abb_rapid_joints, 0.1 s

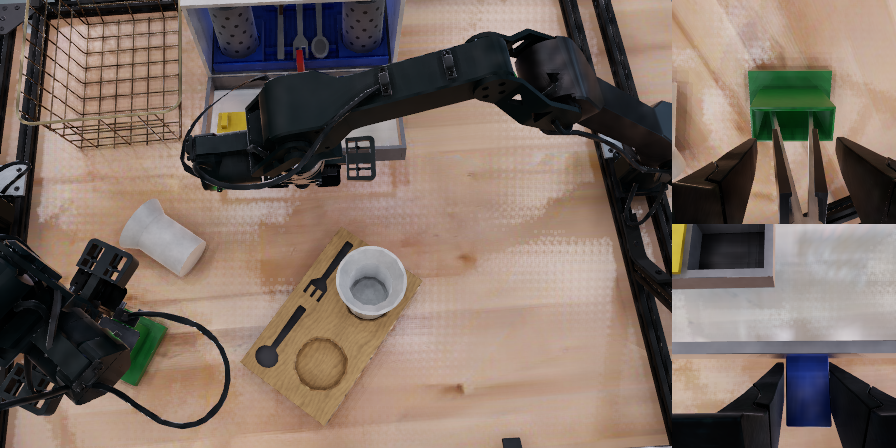R joints 5 140 126 -76 18 95, 22 15 72, 32 1 -95, -3 -100 -2, 22. L joints -42 91 66 -65 0 -14, -188 263 110, 0 0 -100, -88 47 0, 44. Camera -312 -15 791, 33 -1 -94, -7 -100 -1
T_ROB_R: MoveAbsJ [4.7,140.1,125.6,-76.1,18.1,95.5], vmax, fine, tool0;
T_ROB_R: g_MoveTo 22.2;
T_ROB_L: MoveAbsJ [-42.0,91.3,66.0,-64.7,0.0,-14.2], vmax, fine, tool0;
T_ROB_L: g_MoveTo 44.5;

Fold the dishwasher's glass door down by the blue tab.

T_ROB_R: MoveAbsJ [3.2,142.0,121.9,-70.9,12.9,93.8], vmax, fine, tool0;
T_ROB_R: g_MoveTo 11.2;
T_ROB_L: g_MoveTo 43.9;
